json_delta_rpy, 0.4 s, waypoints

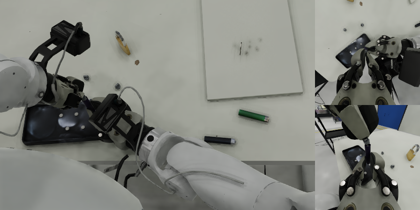R 388 111 67, 47 88 0, 88 -47 0, 12. L 384 119 130, 36 -19 -91, -48 -88 0, 2. Camera 3 -215 860, 44 21 -87, 12 -98 -17

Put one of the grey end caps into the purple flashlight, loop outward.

{"right": {"position": {"x": -0.1, "y": -0.1, "z": 0.0}, "grip": 0.00}, "left": {"position": {"x": -0.8, "y": 0.3, "z": -3.7}, "rotation": {"roll": 0.0, "pitch": 0.1, "yaw": 0.1}, "grip": 0.00}}
